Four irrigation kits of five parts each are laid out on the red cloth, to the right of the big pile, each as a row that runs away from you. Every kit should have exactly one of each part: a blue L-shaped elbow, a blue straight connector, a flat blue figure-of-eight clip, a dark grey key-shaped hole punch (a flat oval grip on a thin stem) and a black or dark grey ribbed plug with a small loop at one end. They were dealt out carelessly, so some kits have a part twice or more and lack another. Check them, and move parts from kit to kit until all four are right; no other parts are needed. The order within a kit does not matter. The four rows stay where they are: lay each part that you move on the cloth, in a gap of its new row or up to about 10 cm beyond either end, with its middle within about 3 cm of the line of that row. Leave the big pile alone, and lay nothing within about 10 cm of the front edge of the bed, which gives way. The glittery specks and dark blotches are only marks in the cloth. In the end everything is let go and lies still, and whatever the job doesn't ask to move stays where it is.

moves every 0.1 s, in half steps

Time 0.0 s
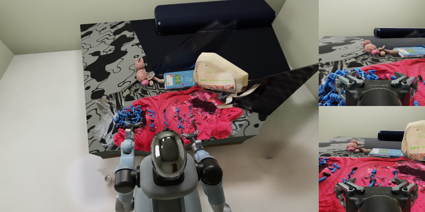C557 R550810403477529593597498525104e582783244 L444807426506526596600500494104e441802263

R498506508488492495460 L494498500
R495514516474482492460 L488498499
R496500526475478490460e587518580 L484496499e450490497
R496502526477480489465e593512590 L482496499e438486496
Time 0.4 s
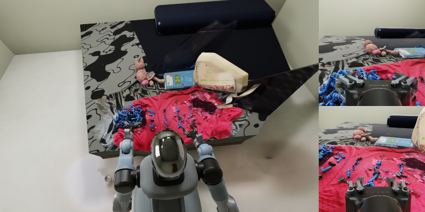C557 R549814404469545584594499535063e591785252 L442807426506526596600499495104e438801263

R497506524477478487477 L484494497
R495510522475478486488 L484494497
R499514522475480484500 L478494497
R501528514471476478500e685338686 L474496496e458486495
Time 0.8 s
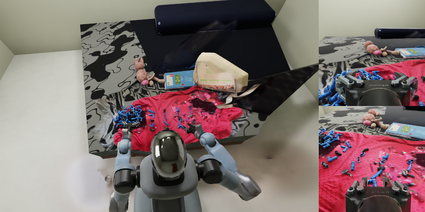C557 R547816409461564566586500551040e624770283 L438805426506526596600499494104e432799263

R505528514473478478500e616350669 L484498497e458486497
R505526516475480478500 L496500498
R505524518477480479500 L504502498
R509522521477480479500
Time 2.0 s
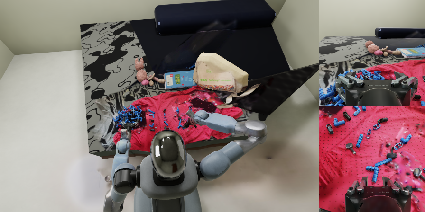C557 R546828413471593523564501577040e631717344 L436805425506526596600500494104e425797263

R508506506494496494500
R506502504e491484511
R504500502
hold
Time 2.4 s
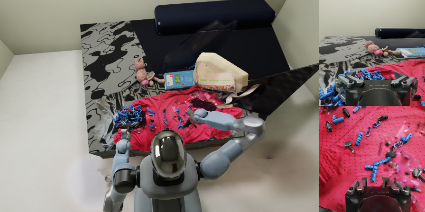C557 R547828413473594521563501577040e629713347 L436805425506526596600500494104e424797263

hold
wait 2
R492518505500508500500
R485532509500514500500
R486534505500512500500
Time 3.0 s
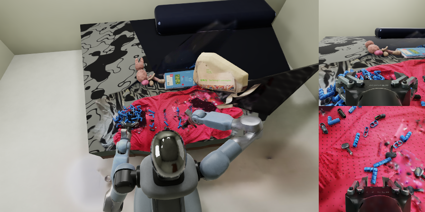C557 R545832415474594523568501573040e627714350 L436805425506526596600500494104e424797263

R490526507500510500500e474486530
R494514506e476472529
R504510504
R506514504
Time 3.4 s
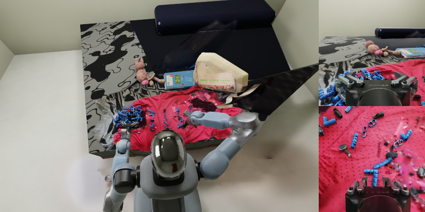C557 R544835415475594523571501571040e623712354 L436805425506526596600500494104e424797263

R502518500e483484517
R502518498e479478521
R504514500500502498500
R504514502
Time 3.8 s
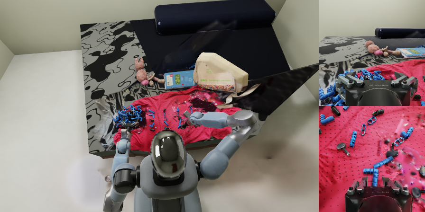C557 R544838415475594524571501570040e620710357 L436805425506526596600500494104e424797263

R502510500
R502506498e487486509
Re489484509
hold
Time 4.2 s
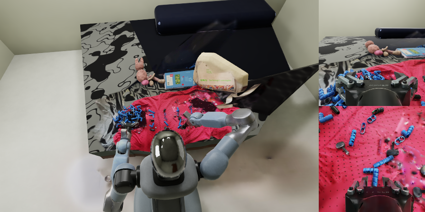C557 R544839415476594524571501570040e619709359 L436805425506526596600500494104e424797263

hold
hold
hold
R500500500500500500461
R500500500500500500461
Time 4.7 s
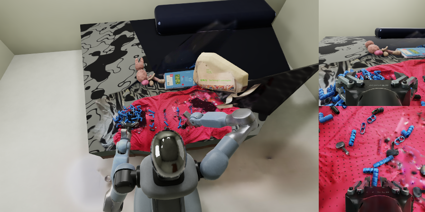C557 R544839415476594524571501570020e619709359 L436805425506526596600500494104e424797263

R500500500500500500474
R500500500500500500489
R500500500500500500489
R500500500500500500489
R500478500
R500456500
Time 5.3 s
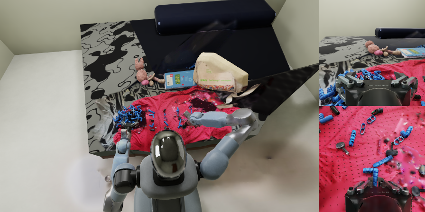C557 R545838415476594523571501570013e619708358 L436805425506526596600500494104e424797263

R503442516
R506440530e497452492
R506462526e492462500
R507486512
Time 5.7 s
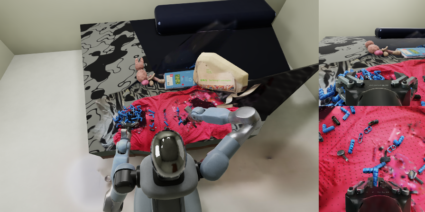C557 R546828419475594524571501570013e619701356 L436805425506526596600500494104e424797263

R502502496
hold
hold
R510500527
R523500554
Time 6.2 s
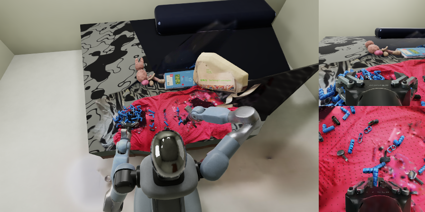C557 R546828422475594523571502571013e618700357 L436805425506526596600500494104e424797263

R527502556
R527502556e471482522
R526502562e462478528
R537498574
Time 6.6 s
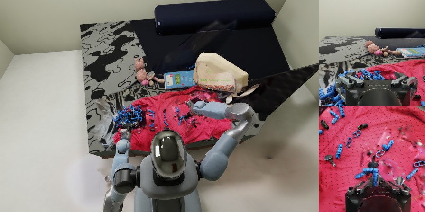C557 R551828433475594523571502571012e613698362 L436805425506526596600500494104e424797263

R537498574
R536502572
R534504570e464500528
R534502570e460502530
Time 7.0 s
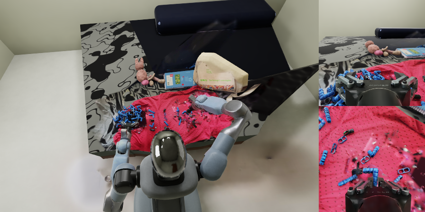C557 R556827447475594523571502570012e606699367 L436805425506526596600500494104e424797263

R536502570
R538502572
R538504570
R538502572
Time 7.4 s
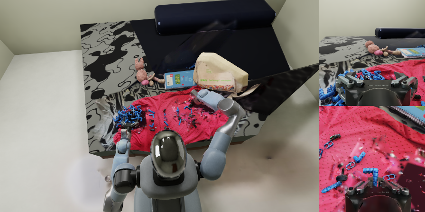C557 R561827459475594523571502571012e600702371 L436805425506526596600500494104e424797263

R538502570
R538502572
R538506572
R538506570
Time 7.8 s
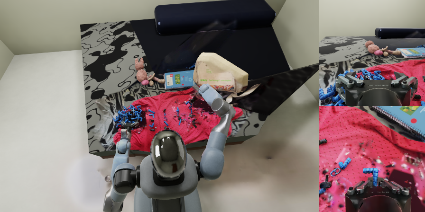C557 R567828474474594522571502571012e591711377 L436805425506526596600500494104e424797263

R527504544
R522518529
R515530521
R513536517
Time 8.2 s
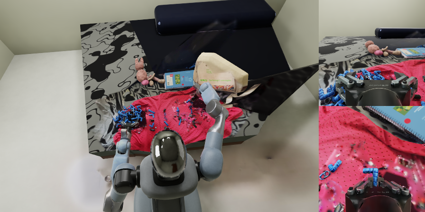C557 R569832479475594523571502570012e585720380 L436805425506526596600500494104e424797263

R515526517
R511516511
R510516505
R506516502
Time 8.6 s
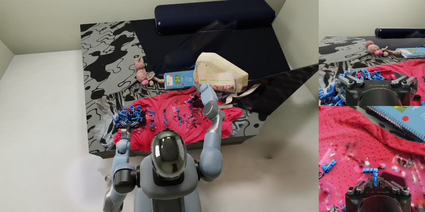C557 R571835481475594524571501570012e582727380 L436805425506526596600500494104e424797263

R502518500
R502518500
R502518500
R500518498
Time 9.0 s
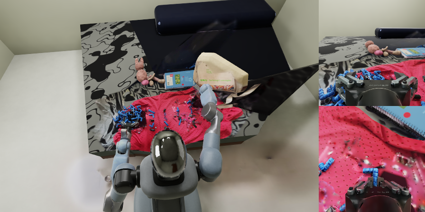C557 R571838481476594523571501570012e581730380 L436805425506526596600500494104e424797263

R500510500
hold
hold
hold
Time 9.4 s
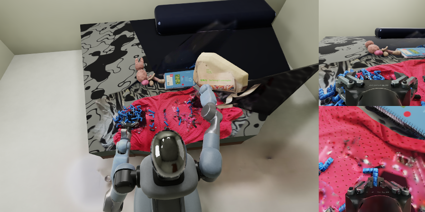C557 R571839481476594524571501570012e580731380 L436805425506526596600500494104e424797263

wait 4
R500500500500500500533
R500500500500500500533
R500500500500500500526
R500500500500500500508
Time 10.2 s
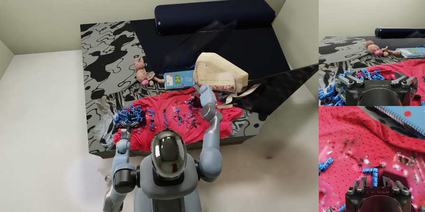C557 R571839481476594524571501570043e580731380 L436805425506526596600500494104e424797263

hold
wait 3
R500478500500496500500
R500454500500492500500
R502444492502478500500
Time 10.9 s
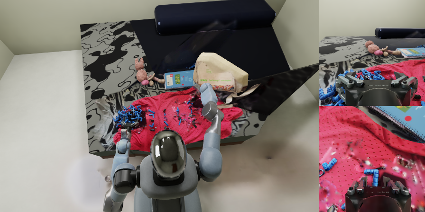C557 R570834481474594522567501574043e582727380 L436805425506526596600500494104e424797263

R503452482502466500500
R504474462498464498500
R503486452500464498500
R499494444500464500500
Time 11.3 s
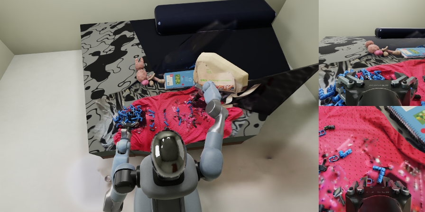C557 R570828474469594516545500589043e586719379 L436805425506526596600500494104e424797263

R500500440498464500500
R498502440498462500500
R499500444498464500500
R501500444498464498500
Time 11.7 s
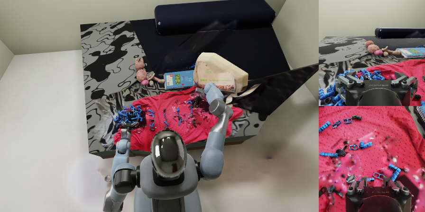C557 R569828462466594506519500598043e590714378 L436805425506526596600500494104e424797263

R501502444500464498500e527484488
R502502466498480500500e523494489
R494498472498482504500
R496500470500476500500
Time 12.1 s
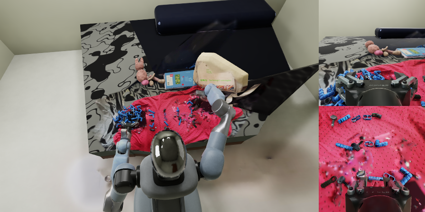C557 R569829454466594499499501600043e593712377 L436805425506526596600500494104e424797263

R500502466500478500500
R501500480500488500500
R505502484500492500500
R503502484500488500500
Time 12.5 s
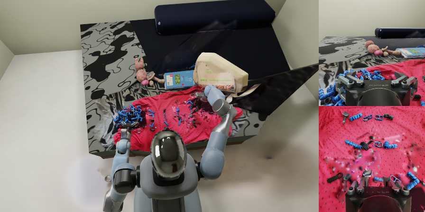C557 R569829450466594496490501599043e594710376 L436805425506526596600500494104e424797263

R503502482500490498500
R503500484500490498500
R501500484500490500500
R505502484500490500500
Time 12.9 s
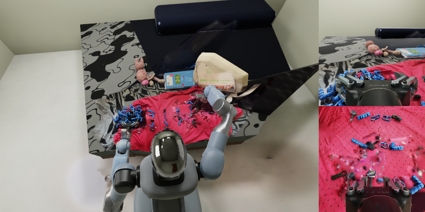C557 R568830447466594493482501598043e594709376 L436805425506526596600500494104e424797263

R505500486500492500500
R504498494
R504498498
hold
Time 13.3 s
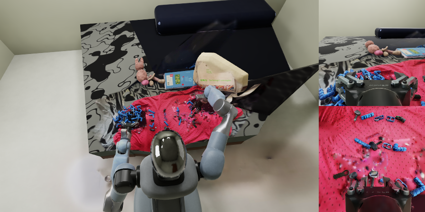C557 R568830445466594492479501598043e594709376 L436805425506526596600500494104e424797263

hold
hold
hold
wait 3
R490514497500496500508
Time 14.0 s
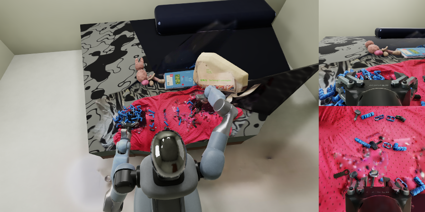C557 R569830445467594492478501598044e594709376 L436805425506526596600500494104e424797263

R482526493500492500508
R481530491500492500506
R484522493500494500500
R492518498
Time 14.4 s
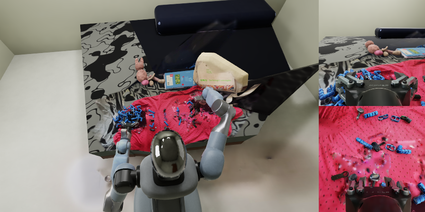C557 R566834444467594490474501596051e592711377 L436805425506526596600500494104e424797263

R496518500
R498518502
R496516502
R496516502
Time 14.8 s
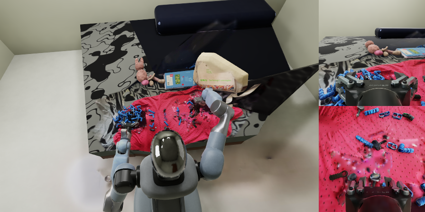C557 R566837444467594490473501596051e591713377 L436805425506526596600500494104e424797263

R496514502
R496508502
R496502502
R496500502
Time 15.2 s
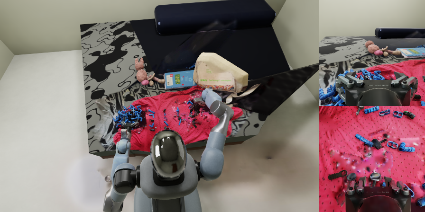C557 R566839444467594490473501596051e591715377 L436805425506526596600500494104e424797263

R494500502
R494500502
R496500502
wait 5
R500500500500500500460
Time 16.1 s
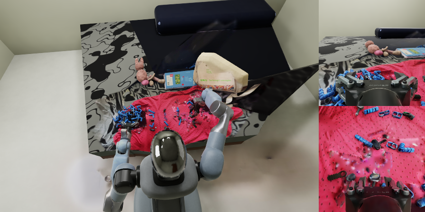C557 R566839444467594490473501596046e591715378 L436805425506526596600500494104e424797263

R500500500500500500460
R500500500500500500460
R500500500500500500477
R500500500500500500477
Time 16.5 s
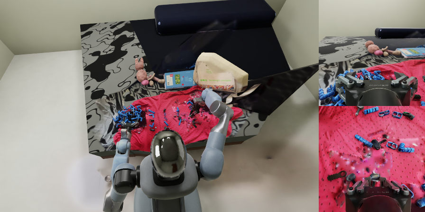C557 R566839444467594490473501596024e591714377 L436805425506526596600500494104e424797263

R500500500500500500477
R500478500
R500456500
R486440495
R475442484
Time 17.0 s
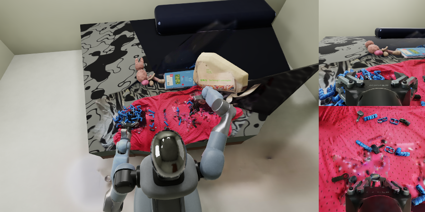C557 R563830444467594491474500597024e592708376 L436805425506526596600500494104e424797263

R479466485
R497490492
R506502494
R506502498
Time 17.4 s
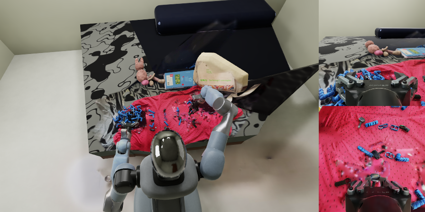C557 R561828442467594490473501596024e593704376 L436805425506526596600500494104e424797263

R506500498
R506500498
hold
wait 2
R473500486500498500490 L494498500
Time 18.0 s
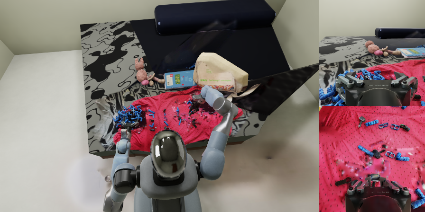C557 R561828442467594491474500596024e593704375 L436805425506526596600500494104e424797263

R445500475500496500490 L486496499
R442500470498494500490 L484496499
R442500468498494500490 L482498497
R438500468500494500490 L480498497
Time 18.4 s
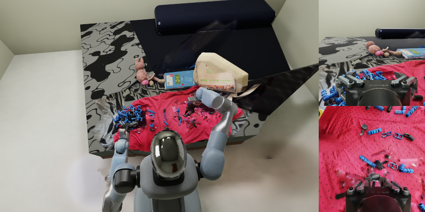C557 R550828437468594490471501596024e591700376 L433804425506526596600500494104e423796262

R428498462500492500490e496488500 L476496497
R452498473e502496498 L484498497
R447496475498496504490 L482500497e480490497
R443498474500496502490 L478498497e476488497
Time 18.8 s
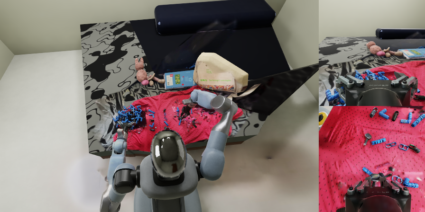C557 R540828431469594488468501595024e590698376 L430803425506526596600499494104e420795262

R426498465500492502490 L472496496
R449498475 L482498499
R451498475 L492502500
R441498474500496500490
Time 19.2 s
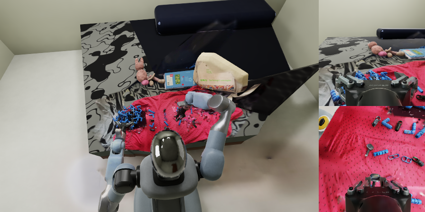C557 R530828426469594488465501594024e587696376 L427803425506526596600500494104e418794262

R424496463500492502490e486502505
R449498477e498506502
R454500473498496502490 Le488494499
R444502468498494500490 Le486494499
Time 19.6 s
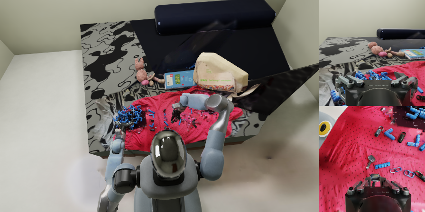C557 R519828421469594487462501592024e584696377 L426803425506526596600500494104e417794262

R424500461498492502490
R451500475
R455500475500496500490
R442502470e488512507
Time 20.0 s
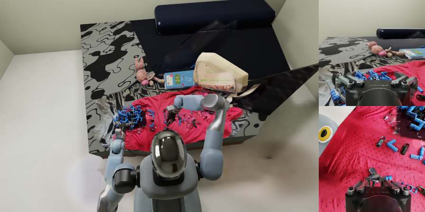C557 R509828417470594486459501591024e579696379 L427803425506526596600500494104e417793262

R424498459498494502490e483516509
R452500471498494504490
R454502473
R442502470500496500490 Le486494499
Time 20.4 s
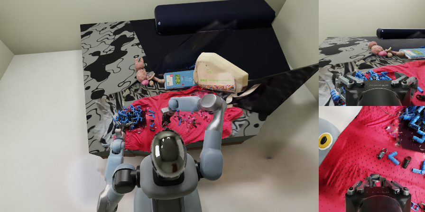C557 R498827411470594485457500590024e576697380 L427803425506526596600499494104e416793261

R426500459498492500490 Le486492499
R454500473e492524507
R453504475500496502490e500532508
R442506468498496502490
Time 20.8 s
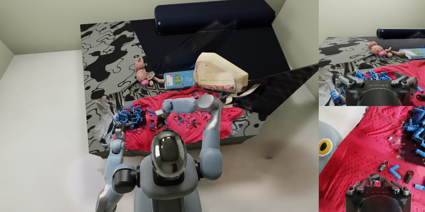C557 R489828407471594485454500589024e573700381 L427803425506526596600500494104e415793262

R428504460498492502490
R451502475
R473520488e498542506
R480536493500498500490e502556508
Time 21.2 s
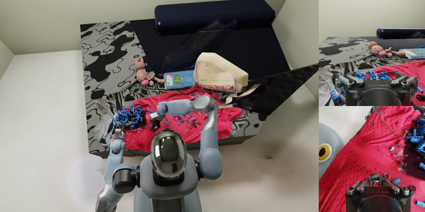C557 R479829402471594484451500587024e567704383 L427803425506526596600500494104e415792262

R479538485
R481528489498498502490
R486518495 Le488494499
R492516500e506532502 Le486492499
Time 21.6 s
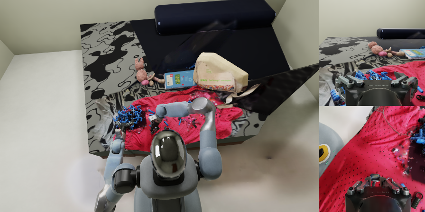C557 R476836400471594482449501586024e566711384 L427803425506526596600500494104e414792262

R496518500e510536501
R496518496
R496514498
R496514502
